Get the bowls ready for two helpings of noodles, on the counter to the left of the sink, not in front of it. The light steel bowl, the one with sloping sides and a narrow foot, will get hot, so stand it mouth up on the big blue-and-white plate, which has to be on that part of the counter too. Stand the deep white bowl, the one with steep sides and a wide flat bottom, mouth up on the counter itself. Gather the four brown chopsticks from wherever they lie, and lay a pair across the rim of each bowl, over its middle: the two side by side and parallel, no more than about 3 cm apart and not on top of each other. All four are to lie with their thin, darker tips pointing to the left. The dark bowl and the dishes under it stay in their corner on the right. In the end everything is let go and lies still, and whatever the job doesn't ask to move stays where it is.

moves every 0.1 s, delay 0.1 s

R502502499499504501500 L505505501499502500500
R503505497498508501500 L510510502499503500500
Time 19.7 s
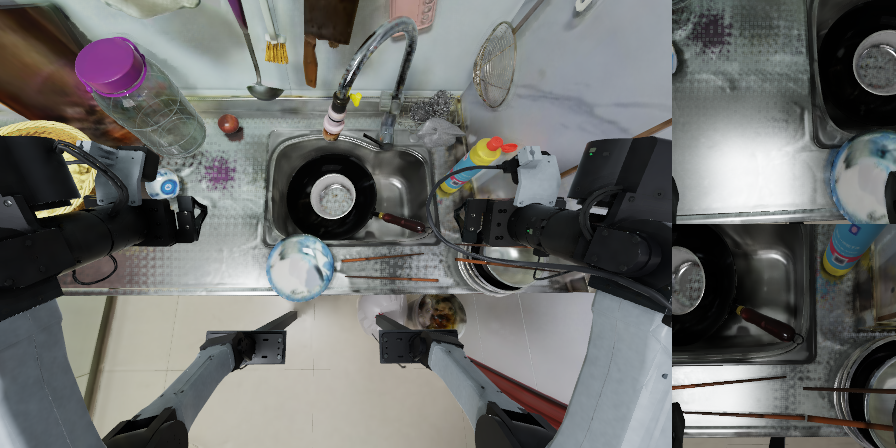C576 R566603282499590544600500502098 L431600283501587549600500498098

R515510493497532503460 L521521513501505501460
R527514489497554504460 L529528523504506502460
R531516486500565503460 L544541519500509502464
R530516484504567501471 L553552511496511502483
R529516482508566498483 L557559507494512503491
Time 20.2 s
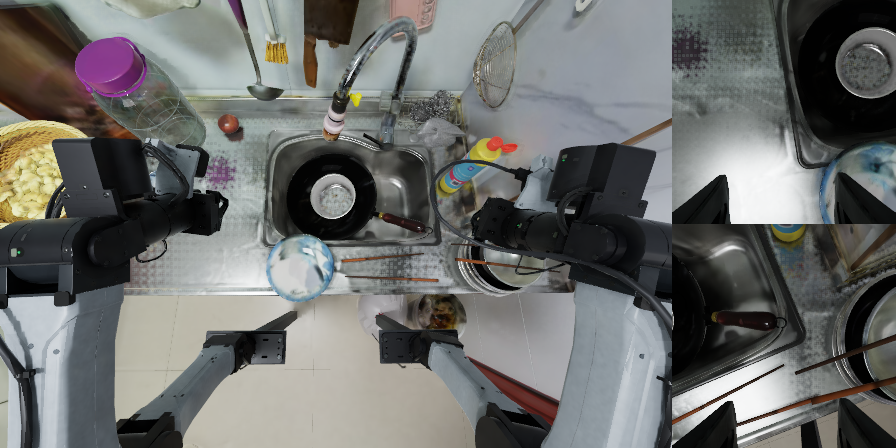C576 R573612278516593532587502450035 L447614291508587549598501481042

R529516482511565496500 L557561507493511503500
R529516482515564494500 L556564508492510504500
R529516482518563492500 L556568507491509505500
R527517481520558489500 L554568505491508507500
R525517480520553488500 L553567504492507507500
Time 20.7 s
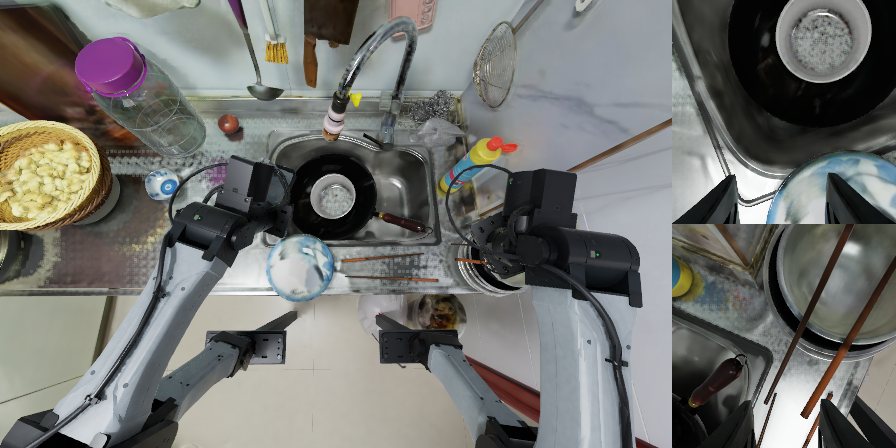C576 R581623271542589519530506405031 L474640294513591538592503461042

R521516481517543488500 L550566507493505508500
R517513482515535488500 L546564509492504508500
R513508487512523490500 L542561516493502509500
R510503491509516492500 L543551526496501507500
R507496496507509493500 L546543535500500505500
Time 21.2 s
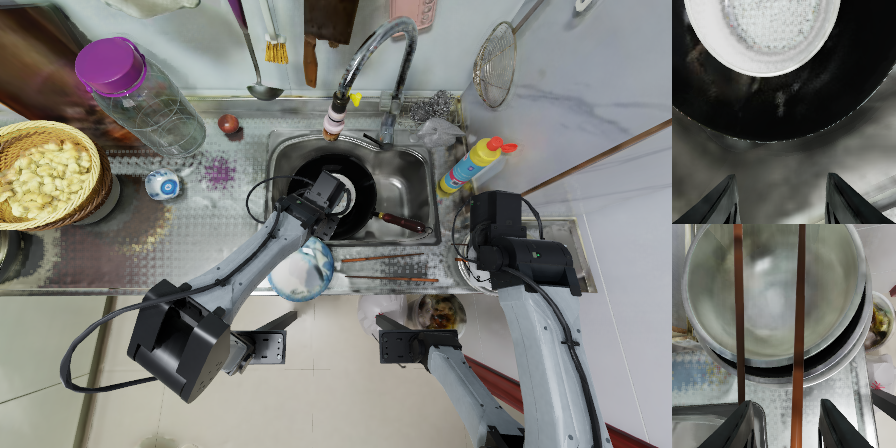C576 R586632263556582508492515401031 L493670298505597524587508452042

R505494499506505495500 L546542537501500504500
R504493500505503495500 L544539536501500503500
R504493500504502496500 L541536533502500503500
R504493501503501496500 L532523526503499501500
R503493501503501496500 L523514518
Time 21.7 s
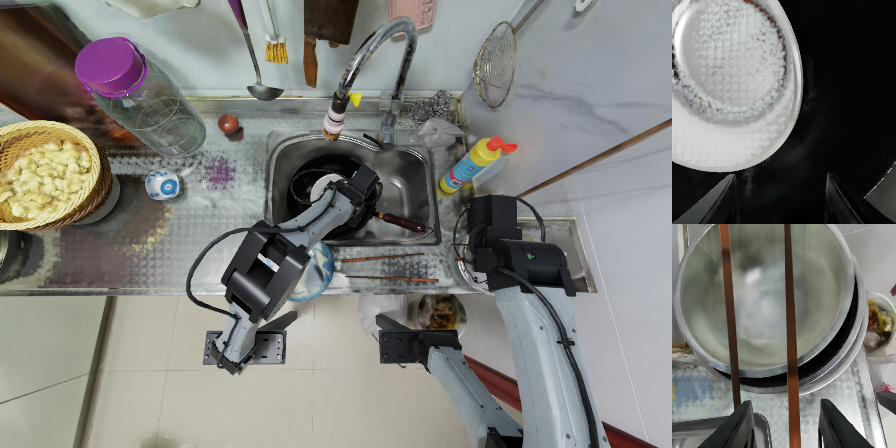C576 R586632263558581507488517402031 L510687310501597523586511450042

R503494501503500497500 L513505511
R502496501502500498500 L508501507
R501498500 L504500503
L504501502
L504501502
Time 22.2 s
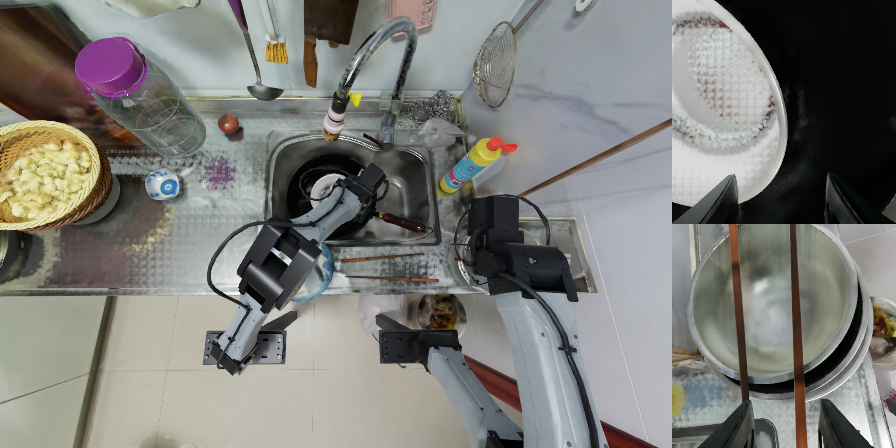C576 R587631263561579509488520403031 L513688313501597524586511451042

L503501501
hold
hold
hold
hold
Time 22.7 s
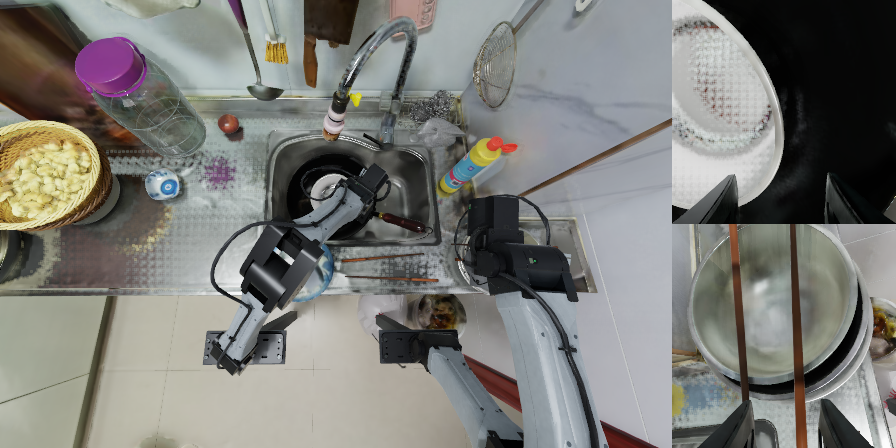C576 R587631263561579509488520403031 L513689313501597525586512451042

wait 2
R500504500499500500500 L500502502
R500507501497500500500 L500504503
R500514504495500500500 L499510506499500502500
R501520507494500500500 L498514509
R501526505491500500500 L498519511499500502500
R500529501488500500500 L497521512499500502500
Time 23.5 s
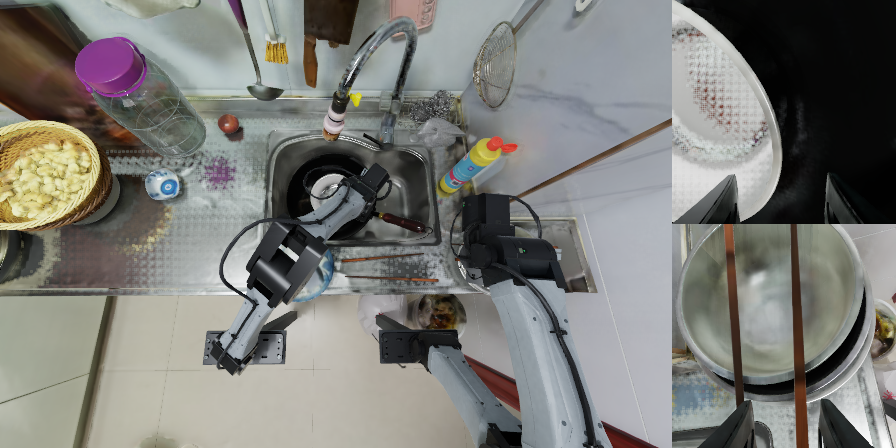C576 R587636265560580504488514402031 L515693315499597524586513451042

R500526499488500500500 L496519510
R501522499490500500500 L495516508499500502500
R501514499494500500500 L495510507
R501510499495500500500 L495505508
R501506500 L494502506500500500460
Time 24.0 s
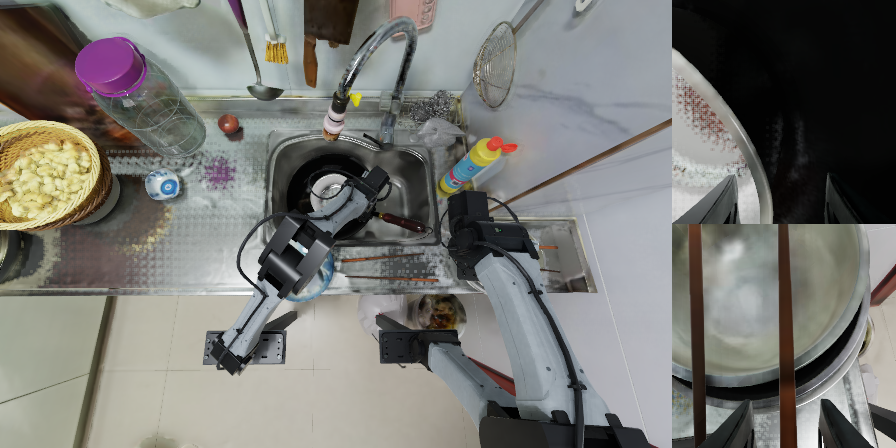C576 R587644264560580495489502401031 L515699316497597523586514451042

R501504500 L494501505500500500460
R501503500 L495501504499500500482
R501502500 L498503500498500499495
R501502500 L498503500498500498495
R501502500 L498503500498500499495
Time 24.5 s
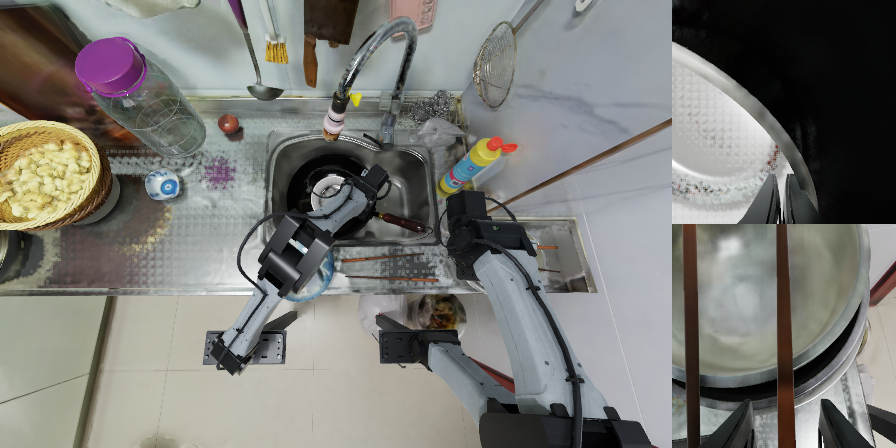C576 R587645264560580494489501401031 L514699318495597524586516452005

R501502500500500500469 L498503500
R501501500500500500469 L499503499
R501500500500500500491 L500502499
R501500500500500500495 L500502498
R501500500500500500495 L500502498
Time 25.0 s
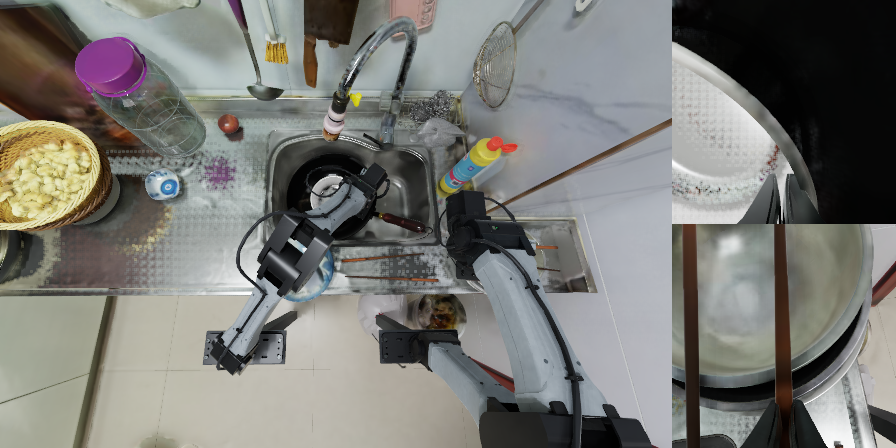C576 R587645264560580494489500401007 L514699318496597523586515452005

R500500500500500500495 L500502498
L500502498
L500502498
L500499499500500499495
L500496499
R500497499 L500487498502500498495
R500494499502500500495 L500477498503500497495
R500484499507500500495 L500469498504500497495
R500475500511500499495 L501460500505500496495
R500468501515500499495 L503457504506500496495
R500465503517500499495 L503455507508500496495
R500469504514500499495 L502458509508500497495
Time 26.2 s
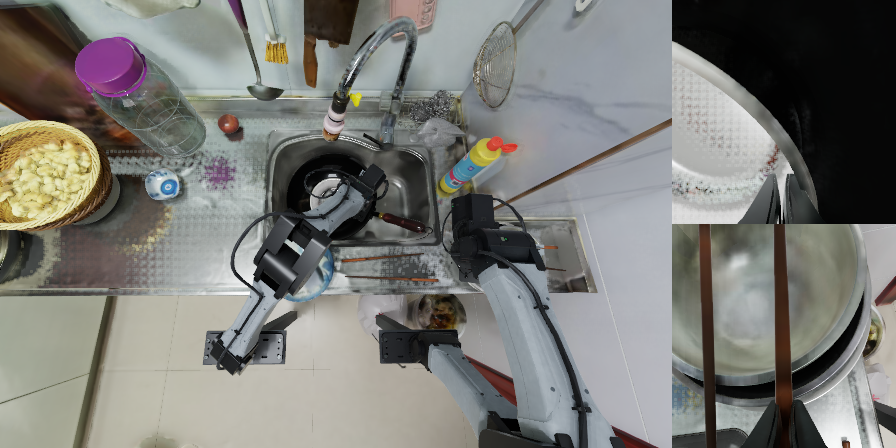C576 R587640264560580503489512401007 L514697315499598521586511451005

R500472505512500499495 L501463509508499498495
R501480504508501500495 L501467509508499498495
R501484503506501500495 L500468509508499499495
R500486503505500500495 L500468508508499499495
R500486503505500500495 L501467509508499499495
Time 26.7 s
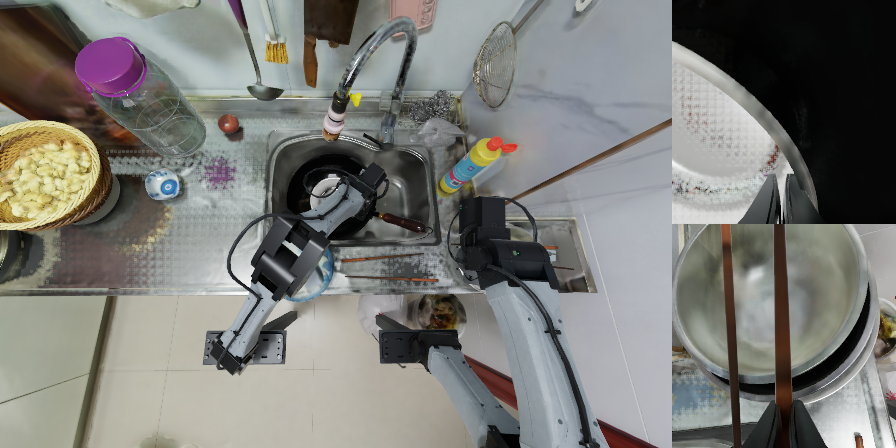C576 R587636264561579508489518402007 L514695315499598521586511451005

R500486503505500500495 L501469510508499499495
R500486503504500500495 L501475509507499499495
R500489502504500500495 L499485506504500500495
R500494501 L499496502
R500498500 L499502500
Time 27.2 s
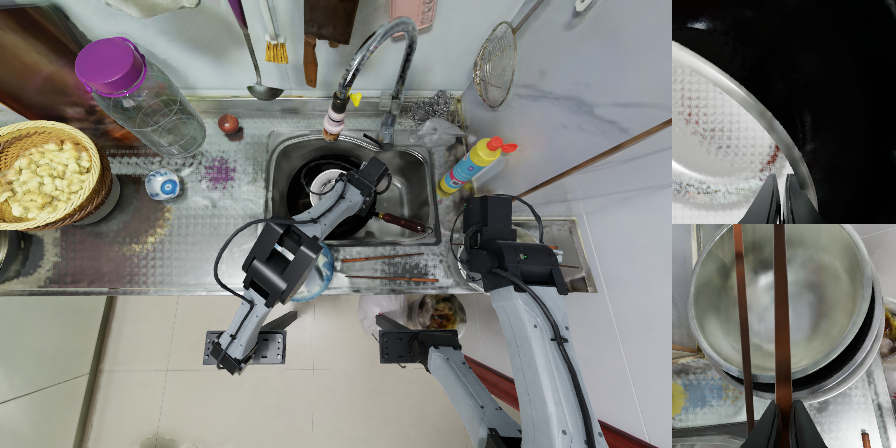C576 R587633265561579511489522403007 L514687318501596528587513452005

L499503499
L499503499
L500503499
L500502499
L500502500
L500502500
L500502499
L501502499
L500502500
L496497497502501501495
L493492495503502503495
L477472495512505511495
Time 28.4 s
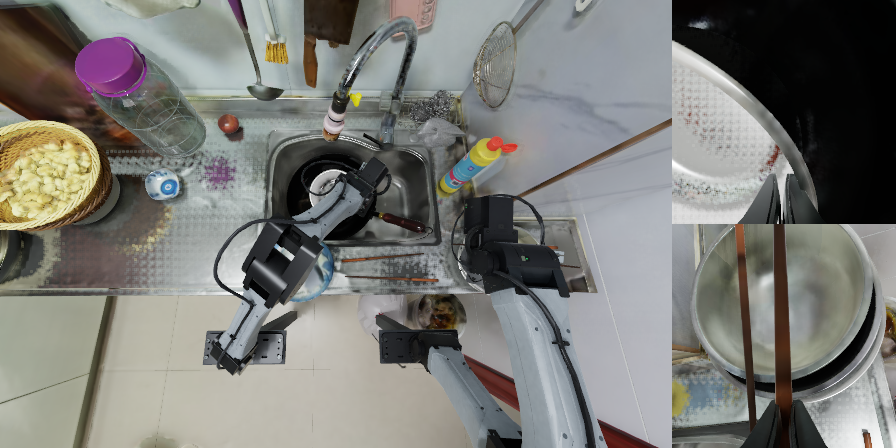C576 R587633265561579511489522403007 L511689316498596527586516451005

L465448501522509517495
L456428491526511521495
L452421478524512523495
L449431465516510522495
L450442462511509520495
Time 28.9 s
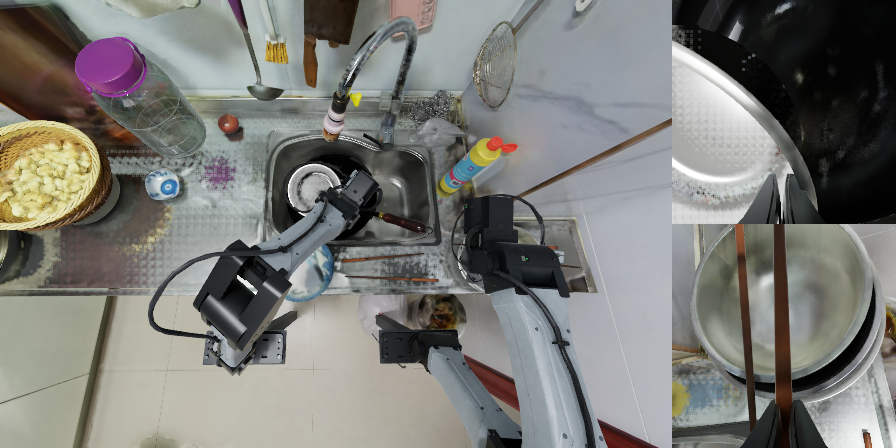C576 R587633265561579511489522403007 L495667308485585550574543448005

L446458471501502514495
L443469480494497509495
L438478501488488501495
L431484515485480496495
L435482532486476489495
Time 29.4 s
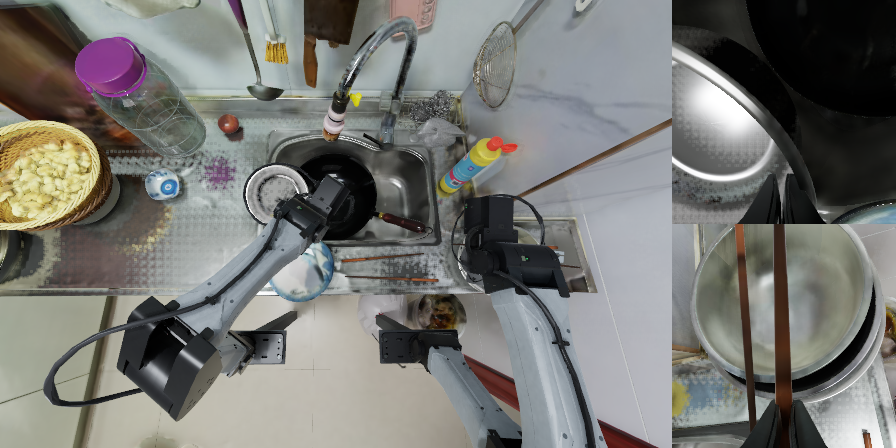C576 R587633265561579511489522403007 L468654300469588537572547449005

L441482543489475486495
L447492546492478486495
L452498547495480487495
L467507539496486490495
L478513531497491493495
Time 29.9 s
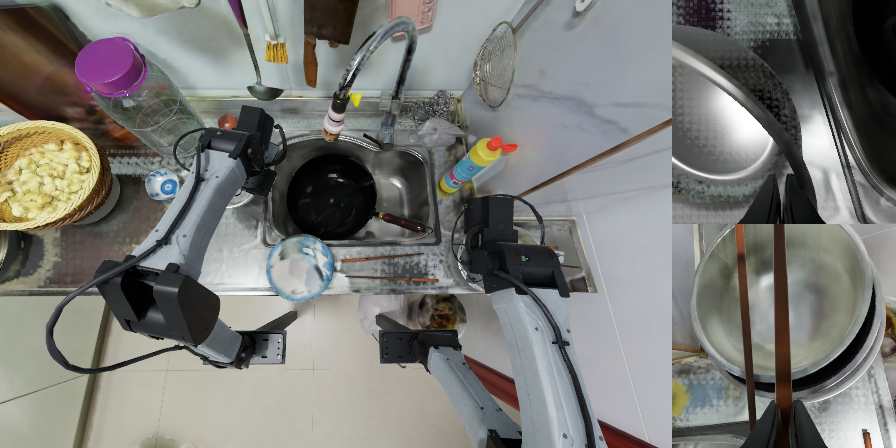C576 R587633265561579511489522403007 L442648319472594518591532473005

L492521518496496495495
L500526508494498497496
L503525504493500497495
L503523504494499498496
L502518504496499498496
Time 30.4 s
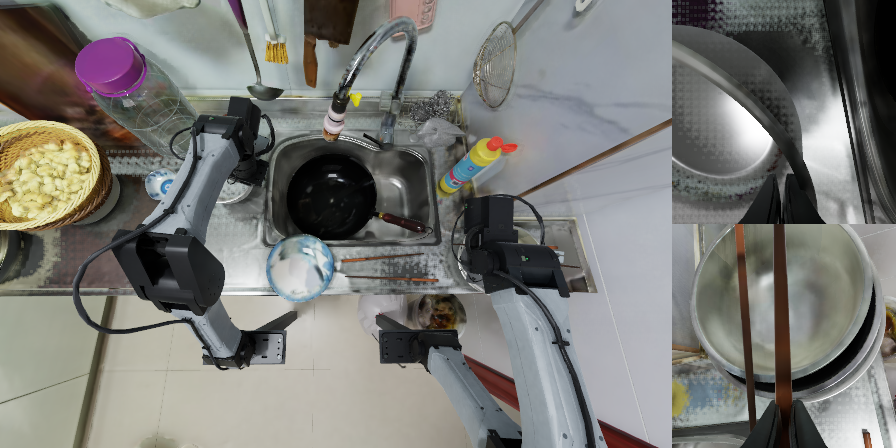C576 R587633265561579511489522403007 L440656322474596510593527474005

L502513504497499499496
L501509503
L501507504
L501506504
L501506503
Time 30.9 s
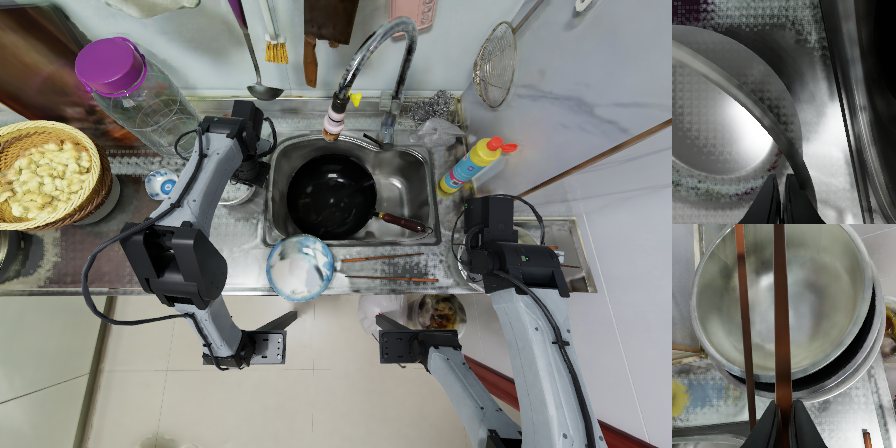C576 R587633265561579511489522403007 L440658322474596509593527474005

L501505504
L501506503
L501505502
L501503501
hold
hold
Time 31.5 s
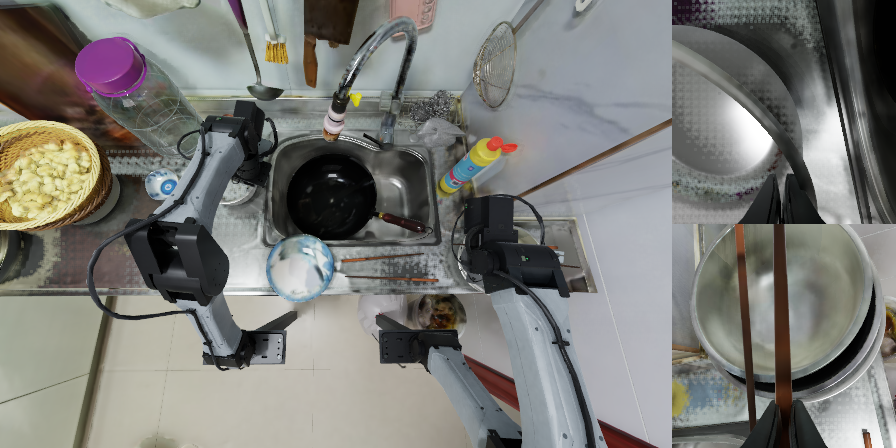C576 R587633265561579511489522403007 L440659323475597508593526473005

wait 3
L500502500
L500505500
L500505500499500500538
L499504498499500500538
L499504499499500500524
